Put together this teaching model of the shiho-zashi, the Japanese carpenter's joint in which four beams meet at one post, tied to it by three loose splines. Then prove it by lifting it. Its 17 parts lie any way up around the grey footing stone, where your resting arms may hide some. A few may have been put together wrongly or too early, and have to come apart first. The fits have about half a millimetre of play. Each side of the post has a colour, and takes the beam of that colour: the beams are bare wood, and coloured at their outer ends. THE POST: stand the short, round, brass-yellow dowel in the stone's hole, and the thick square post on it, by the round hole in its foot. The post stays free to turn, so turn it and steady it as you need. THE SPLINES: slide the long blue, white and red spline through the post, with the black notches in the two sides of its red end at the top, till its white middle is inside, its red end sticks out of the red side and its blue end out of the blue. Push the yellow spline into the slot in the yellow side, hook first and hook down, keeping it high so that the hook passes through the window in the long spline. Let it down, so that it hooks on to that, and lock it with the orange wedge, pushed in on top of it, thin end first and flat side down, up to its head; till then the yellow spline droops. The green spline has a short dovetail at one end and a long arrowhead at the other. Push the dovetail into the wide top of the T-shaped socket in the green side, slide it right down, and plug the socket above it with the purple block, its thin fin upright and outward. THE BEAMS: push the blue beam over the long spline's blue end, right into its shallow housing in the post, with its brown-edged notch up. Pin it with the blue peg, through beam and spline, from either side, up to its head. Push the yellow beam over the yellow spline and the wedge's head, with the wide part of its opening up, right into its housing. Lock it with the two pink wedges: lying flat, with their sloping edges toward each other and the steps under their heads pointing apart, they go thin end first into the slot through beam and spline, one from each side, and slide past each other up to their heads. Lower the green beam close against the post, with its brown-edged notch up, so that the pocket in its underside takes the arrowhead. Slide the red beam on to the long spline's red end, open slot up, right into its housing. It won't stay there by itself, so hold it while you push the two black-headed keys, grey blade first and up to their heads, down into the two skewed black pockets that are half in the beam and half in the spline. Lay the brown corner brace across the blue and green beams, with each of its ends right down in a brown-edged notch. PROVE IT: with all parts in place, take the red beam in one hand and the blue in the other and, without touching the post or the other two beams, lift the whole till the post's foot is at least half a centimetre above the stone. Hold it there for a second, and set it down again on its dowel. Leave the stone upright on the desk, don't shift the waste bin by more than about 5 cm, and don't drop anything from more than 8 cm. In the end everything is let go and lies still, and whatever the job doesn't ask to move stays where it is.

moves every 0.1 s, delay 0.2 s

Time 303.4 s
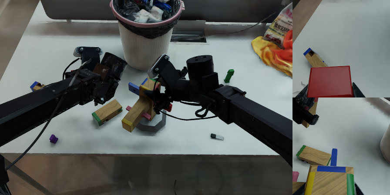C554 R504634357429550549556499583048 L450635367448551568585533540044

R500501502500515500490 L511492480497511504490
R500501503500515501490 L512491480497512504490
R500501503500518501490 L513494474496515505490
R500501503500519501490 L517494468495519507490
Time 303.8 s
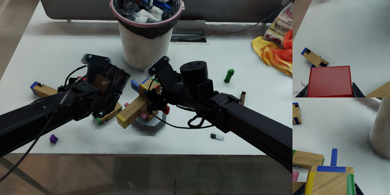C554 R504634357438550560570500572048 L455634358457553573589540524044

R501501503500517501490 L517495469496519507490
R501501502500514501490 L515498470496519508490
R500500502500512500490 L514499470497520507490
R500501502500508500490 L514500472498520507490
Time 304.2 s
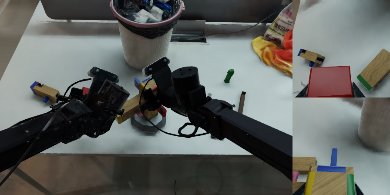C554 R504634357450550571582500558048 L460634346469556577588548500044

R500501502500505500490 L514501473498519508490
R500501502501503500490 L515503475499519508490
L515505475499520508490
L516505477501520508490
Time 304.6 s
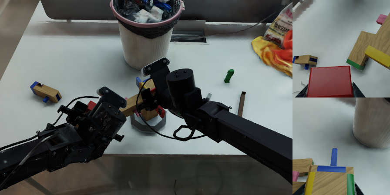C554 R504634357455551574585500552048 L465636334484557581580556476044

L517505479502520508490
L520506481503519507490
L522506483503519507490
L525505485505519507490
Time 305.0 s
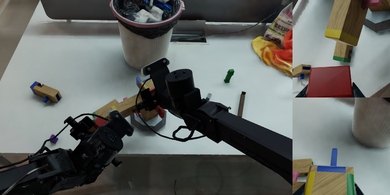C554 R504634357456551574586500551048 L470640325499557582564563457044

L527504486506519507490
L532503488508519507490
L535503490510518506490
L538502493512516505490
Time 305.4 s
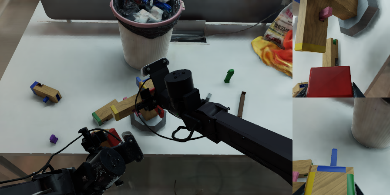C554 R504634357456550575586500551048 L479645318515554583545571446044

L539499495513514504490
L530495498511509502490
L529494499511507501490
L533496499513507502490
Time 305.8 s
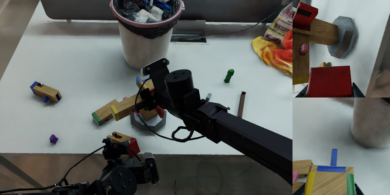C554 R504634357456550575586500551048 L492649314529546584527580446044

L533497498512507501490
L533494499514507500490
L536493499516506500490
L531492499514505500490
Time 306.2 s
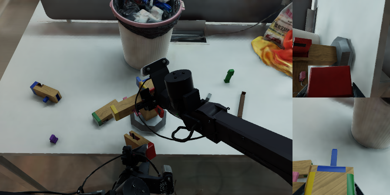C554 R504634357456550575586500551048 L504650312537537585518587454044

L532489501515506501490
L533487503518505501490
L525489501514504500490
L521486502514503501490
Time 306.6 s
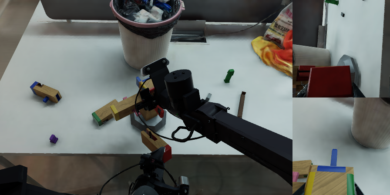C554 R504634357456550575586500551048 L516652311544524587511594469044

L521485505514503502490
L518487504513503502490
L515486503512503502490
L513485504512502503490
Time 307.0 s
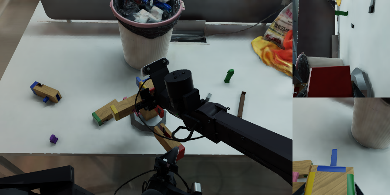C554 R504634357456550575586500551048 L524650312548512587505599484044

L511486504511502502490
L506488505507501501490
L501490506504501499490
L499491507503501498490
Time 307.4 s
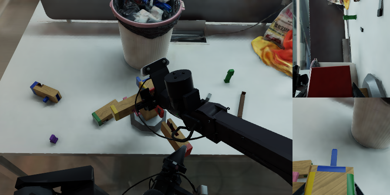C554 R504634357456550575586500551048 L528648313549503587499600497044

L499492507502501498490
L499493506
L500494503
L501494500
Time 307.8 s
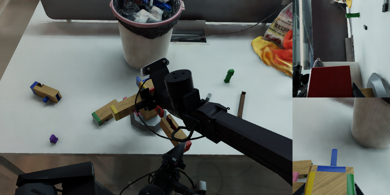C554 R504634357456550575586500551048 L527647315549502587498600499044

L502493500
L502493500
L502493500
L502493499
L502493500
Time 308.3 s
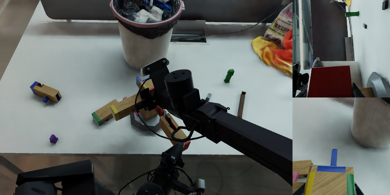C554 R504634357456550575586500551048 L527648316549502587498600499044

L501495500
L501497500
L500498500
hold
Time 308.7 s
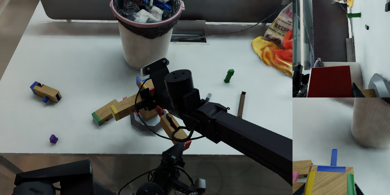C554 R504634357456550575586500551048 L527647316550501587499600499044

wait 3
L499499502501499500490
L498499503
L498500502
L499502501
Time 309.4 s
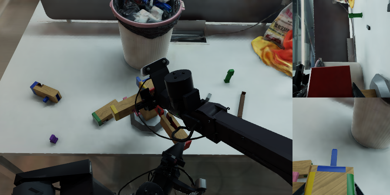C554 R504634357456550575586500551048 L527646316550500587500600500044

L499502500
L499502500
L499503500
L499502500
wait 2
L499502502
L498502503500499500490
L498501504
L498501503
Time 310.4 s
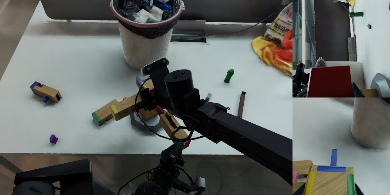C554 R504634357456550575586500551048 L526646317549499587500600501044

L498501503
L498500503
L499500503
L499500503
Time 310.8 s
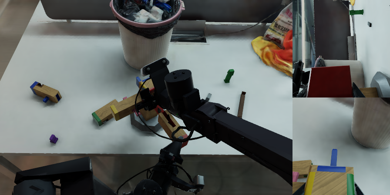C554 R504634357456550575586500551048 L526646318548499587500600501044

L499500502
hold
hold
hold
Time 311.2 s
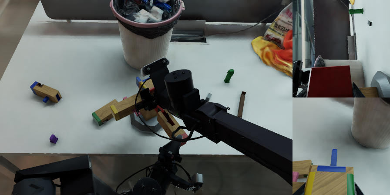C554 R504634357456550575586500551048 L525646319548499588500600501044

L498498503
L497497505
L495496508
L495497508
L494499509
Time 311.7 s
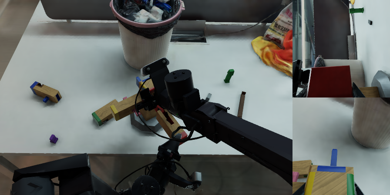C554 R504634357456550575586500551048 L524646321548499587500600501044

L493500510
L493500512
L493499512
L496499507
